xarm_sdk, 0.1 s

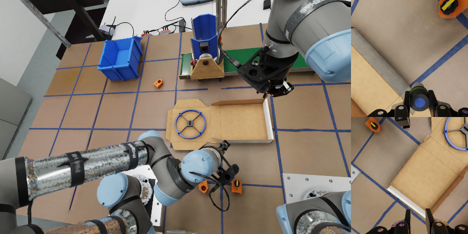R 317 -132 338, 0 0 -100, 75 66 0, 22. L 170 0 115, 31 -20 -93, -65 67 -36, 27. Camera -2 2 859, 40 24 -89, 9 -97 -22
right.set_servo_cartesian([317.0, -131.5, 338.1, 179.9, 0.1, 131.1])
right.set_gripper_position(212)
left.set_servo_cartesian([170.4, 0.4, 114.7, -158.7, 4.4, -134.4])
left.set_gripper_position(262)

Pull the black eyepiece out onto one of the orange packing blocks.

right.set_servo_cartesian([317.0, -131.5, 338.2, 179.9, 0.1, 131.1])
right.set_gripper_position(213)
left.set_servo_cartesian([80.5, 40.2, 86.6, -173.1, 3.7, -156.1])
left.set_gripper_position(1)
